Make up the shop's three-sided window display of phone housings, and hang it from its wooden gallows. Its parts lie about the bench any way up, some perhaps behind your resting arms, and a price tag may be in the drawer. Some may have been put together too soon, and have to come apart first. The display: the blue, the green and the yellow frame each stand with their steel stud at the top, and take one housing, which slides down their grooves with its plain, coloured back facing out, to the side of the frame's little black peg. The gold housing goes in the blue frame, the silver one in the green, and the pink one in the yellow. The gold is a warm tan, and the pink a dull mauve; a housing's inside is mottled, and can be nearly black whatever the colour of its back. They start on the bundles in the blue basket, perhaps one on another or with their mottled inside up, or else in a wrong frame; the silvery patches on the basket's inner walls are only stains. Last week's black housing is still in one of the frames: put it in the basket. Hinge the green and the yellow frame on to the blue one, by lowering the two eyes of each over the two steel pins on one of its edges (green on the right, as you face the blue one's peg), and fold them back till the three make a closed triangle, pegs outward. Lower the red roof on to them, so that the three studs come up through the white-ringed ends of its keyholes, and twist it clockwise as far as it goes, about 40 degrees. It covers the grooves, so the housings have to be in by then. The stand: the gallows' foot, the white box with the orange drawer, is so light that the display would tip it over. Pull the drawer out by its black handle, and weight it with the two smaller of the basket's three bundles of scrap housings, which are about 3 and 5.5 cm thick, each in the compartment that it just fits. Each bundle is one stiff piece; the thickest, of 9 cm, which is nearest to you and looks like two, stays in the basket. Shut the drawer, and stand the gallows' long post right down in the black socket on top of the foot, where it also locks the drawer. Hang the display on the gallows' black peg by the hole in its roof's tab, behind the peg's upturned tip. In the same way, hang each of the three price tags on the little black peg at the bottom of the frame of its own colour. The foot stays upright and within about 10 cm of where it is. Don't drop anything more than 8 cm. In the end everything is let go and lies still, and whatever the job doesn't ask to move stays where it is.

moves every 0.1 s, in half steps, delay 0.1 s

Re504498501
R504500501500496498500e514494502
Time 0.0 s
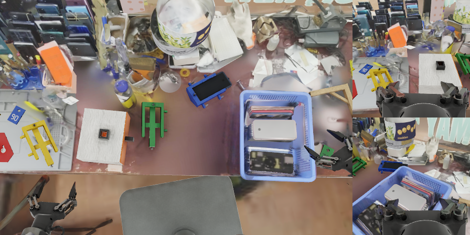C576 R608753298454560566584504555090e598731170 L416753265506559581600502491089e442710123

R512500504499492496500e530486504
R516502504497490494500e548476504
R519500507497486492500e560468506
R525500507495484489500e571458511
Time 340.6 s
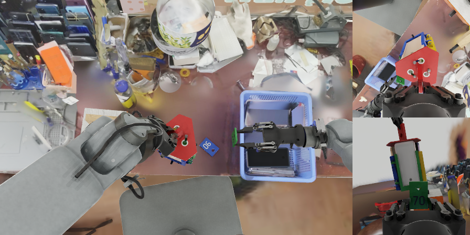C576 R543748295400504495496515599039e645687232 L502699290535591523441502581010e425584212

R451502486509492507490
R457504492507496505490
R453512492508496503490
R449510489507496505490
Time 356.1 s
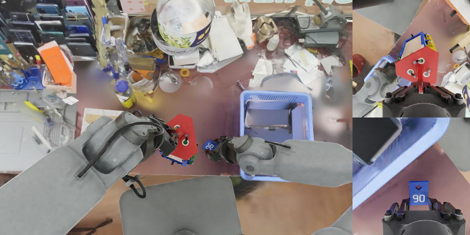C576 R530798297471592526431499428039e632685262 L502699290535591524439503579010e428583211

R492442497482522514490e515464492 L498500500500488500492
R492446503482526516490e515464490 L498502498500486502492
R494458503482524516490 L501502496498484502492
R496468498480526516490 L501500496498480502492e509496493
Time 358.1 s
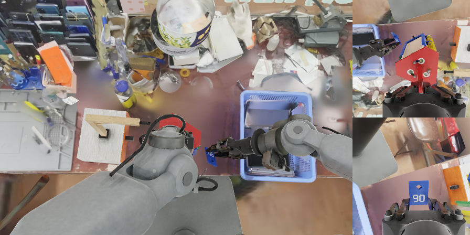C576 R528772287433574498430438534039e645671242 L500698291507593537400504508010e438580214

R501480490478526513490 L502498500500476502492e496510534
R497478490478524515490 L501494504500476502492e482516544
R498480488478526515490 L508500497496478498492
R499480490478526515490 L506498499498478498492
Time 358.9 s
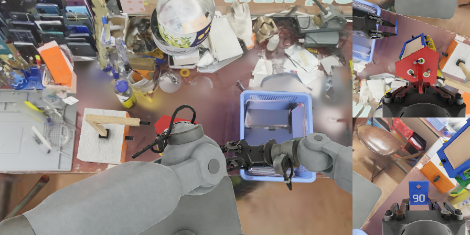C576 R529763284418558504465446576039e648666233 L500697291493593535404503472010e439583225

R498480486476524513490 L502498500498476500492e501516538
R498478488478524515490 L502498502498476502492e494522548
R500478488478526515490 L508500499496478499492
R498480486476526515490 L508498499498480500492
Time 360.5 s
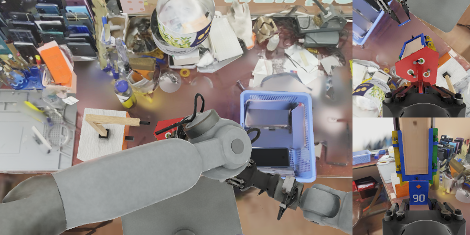C576 R527752279414535538542506590039e650658224 L500697290481594529420502440010e441589239

R477502507
R479500507
R483500508
R485500506
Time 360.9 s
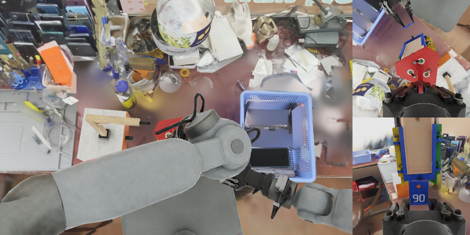C576 R524753279414536537542507591039e649662228 L500697291481594529420502440010e441589239

R485500508
R485500508
R487498506
R491496505
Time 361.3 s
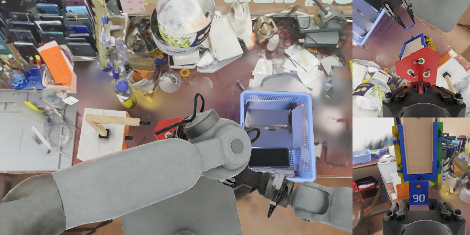C576 R522754280414536537542507591039e649663230 L500697291481594529420502440010e441589239

R493494505
R493494505
R493494505
R494494503
R496494503
R494494503
R494494503
R494494503
R494494503
R494494503
R496496503
R498496502
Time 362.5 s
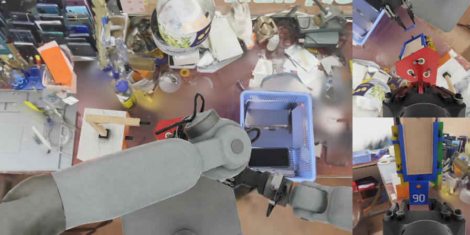C576 R521754280414535537542507591039e649664231 L500697291481594529420502440010e441589239

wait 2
R491498507502502502490
R484500512
R478500511504500501490
R482502514506500501490
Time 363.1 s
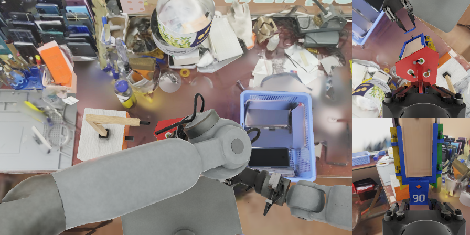C576 R519754282414534538543506590039e649666233 L500697291481594529420502440010e441589239

R487500508
R493502505
R496500503
R496500503
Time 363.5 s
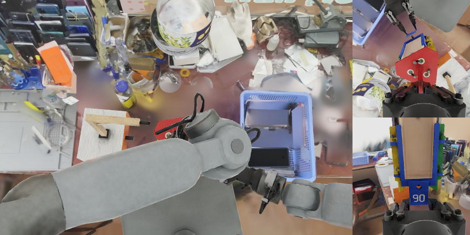C576 R517754283414533539542504590039e648668235 L500697291481594529420502440010e441589239

R494500503
R494498503
R494496503
R496496503
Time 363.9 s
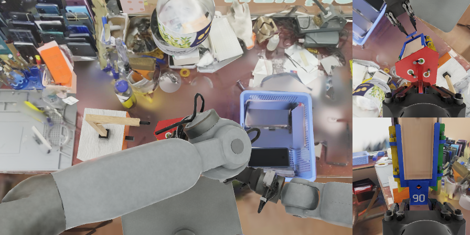C576 R516754284414533539543504590039e648669236 L500697291481594529420502440010e441589239

R494496503
R492498503
R492498503
R490498503
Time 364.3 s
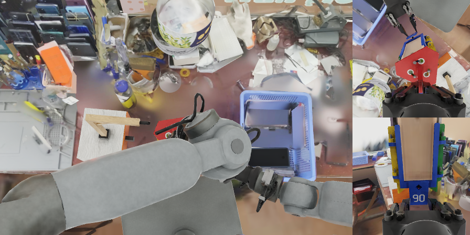C576 R515754285414533539543504590039e647669237 L500697291481594529420502440010e441589239

R489498505
R492498503
R496498501
hold
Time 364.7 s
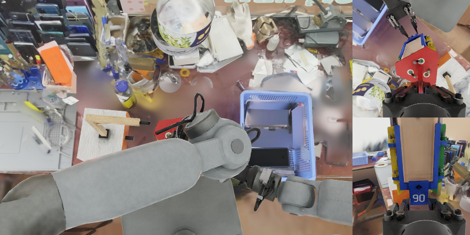C576 R514754285414533539542504590039e647670238 L500697291481594529420502440010e441589239

hold
R500502500
R500506500
R500508500
R500510500
R500508498
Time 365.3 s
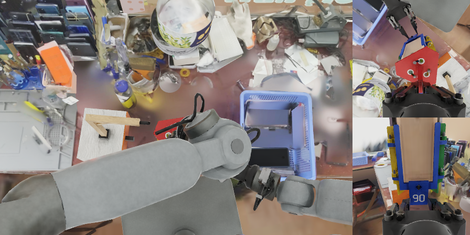C576 R514754286414533539543504590039e647671238 L500697291481594529420502440010e441589239

R500506498
R500504498500500498515
R502504496500500498515
R501502496500500500512
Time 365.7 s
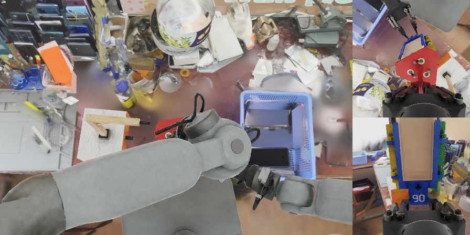C576 R514755286414533539543503590045e647671239 L500697291481594529420502440010e441589239

hold
R501502496
R501502496
R501502496
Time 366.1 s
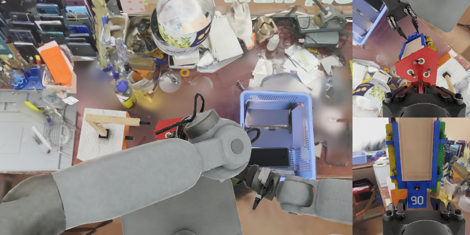C576 R514755286414533540543503590053e647671239 L500697291481594529420502440010e441589239

R501502496
R501502496
R501502496
R501502496
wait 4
R526494487
R554490475
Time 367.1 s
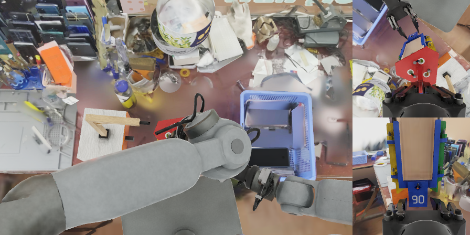C576 R514754285414533539542503590053e647670238 L500697290481594529420502440010e441589239

R549498482
R552492507498500498500
R556478519500494498500
R554482533
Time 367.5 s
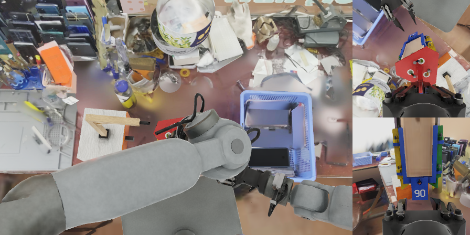C576 R523752281413533536540505592053e649664230 L500697290481594529420502440010e441589239

R529484554502498496500 L501512506500512500492
R509482568500492498500 L503524510500522502492
R506478581504492499500 L501530510500522502492
R502478579504490499500 L499530510502524502492e471530535
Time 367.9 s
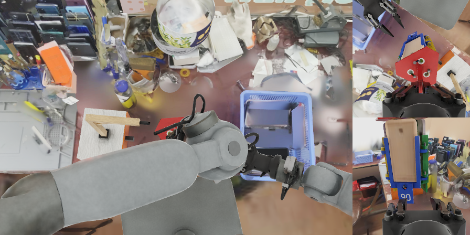C576 R528749291412535532536505593053e650661226 L501699292484594531414502449010e439591240

R500478579504490501500 L498530512502524502492e465538540
R502476581504492501500 L503532504498524500492
R500478579502492498500 L505530507500524500492
R500476581502490498500 L501530510500524502492
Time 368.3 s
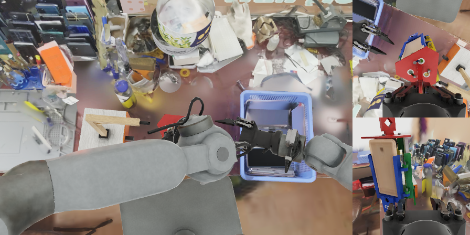C576 R529746305410535526530505595053e649665231 L502705295489593534406502465010e434596246

R500476579504490499500 L499532510500524502492e474536531
R500476581504492499500 L498530512502524502492e467542534
R498476578502492500500 L503532506500524502492
R498476578502490500500 L505530507500524500492
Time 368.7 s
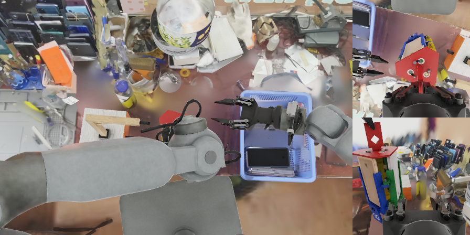C576 R529743319409536520523504597053e646669239 L502711298494593536402501482010e430602251

R500478579502490498500 L497530510500524502492e475532519
R500476581502492498500 L491530511501524506492e473536521
R498474578502492500500 L493528507499522506492
R496482548 L483524508501520508492
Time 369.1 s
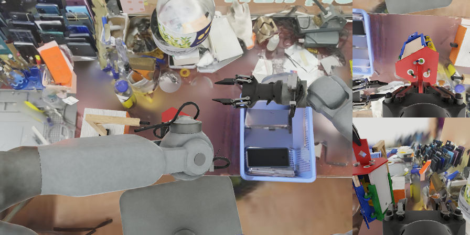C576 R529740332408538513515504599053e643672249 L502717300499593538400499500010e426608254

R495490522 L470520510502518512492
R498496504 L465512506502510516492e489516509
R499496504 L465504504502504516492e491518511
R499496504 L484502502499502508492
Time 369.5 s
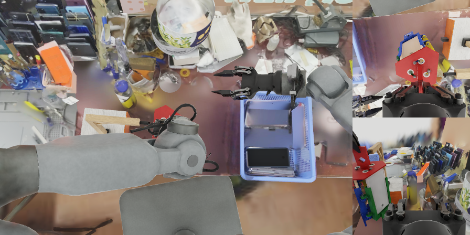C576 R529738336408537512514503599053e641673253 L496720302494592539401489510010e424610255

L486498502501500506492
L483498504503500506492
L479496503503500508492
L486498502501500506492e498506504
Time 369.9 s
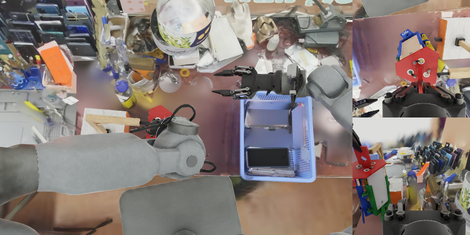C576 R529738337408537512514504599053e641673253 L493720302490591539402484511010e423611256

L490498501501500506492e498506504
L492498501
L492498503501502504492
L490498503501502506492
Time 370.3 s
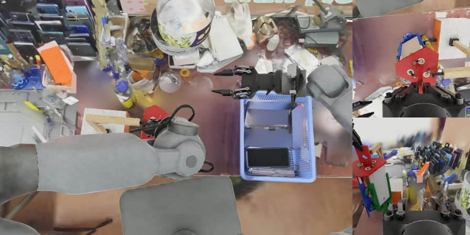C576 R529738337408537512514503599053e641673253 L490720302486591539402481510010e423611256

L486498502501500506492
L488496502501500506492
L492496501
L496498501
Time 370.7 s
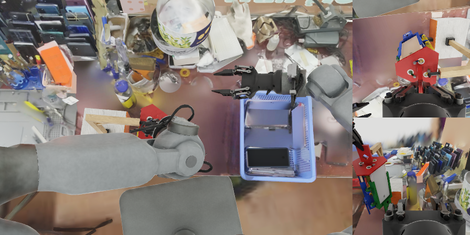C576 R529738337408537512514503599053e641673253 L488720302484590540403478511010e423611256

hold
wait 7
L494500499
L488500498
L486500498
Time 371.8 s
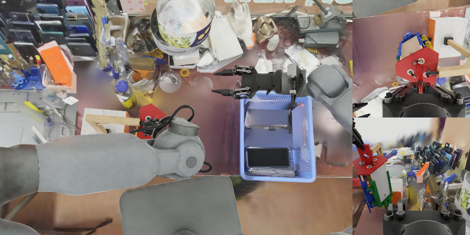C576 R529738337408537512514503599053e641673253 L487719303483590540403477511010e423610255

L486500498
L488500498
L490500499
L496498499
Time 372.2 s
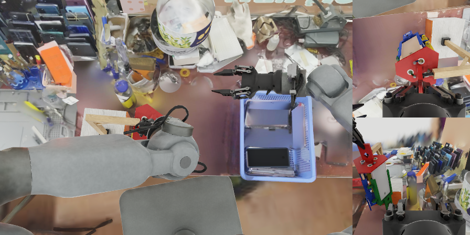C576 R529738337408537512514503599053e641673253 L485719302483590540403477511010e421611254

L498496500
L500496500
L500494500
L500496498e503490492
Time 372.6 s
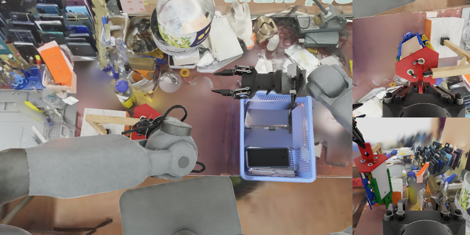C576 R529738337408537512514503599053e641673253 L484719303483590540403476511010e420610253

Le503490492
L496498499499500496492
L494500499497500492492
L490498501499500490492
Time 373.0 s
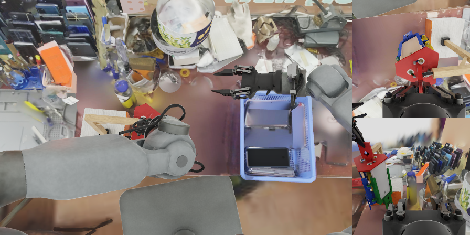C576 R529738337408537512514503599053e641673253 L484718303485591539403479511010e419610252

L490498501500500488492
L488500498498500486492
L488500498498500484492
L486502498498500486492
